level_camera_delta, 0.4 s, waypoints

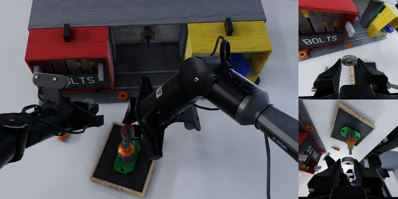R -38 589 254, -57 82 -6, 14 2 -99, 32. L -139 640 332, 42 68 60, 91 -29 -30, 38. Camera 755, 0 88 48, 100 0 0

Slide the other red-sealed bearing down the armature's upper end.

R494497492497501503493 L500500500500500500493
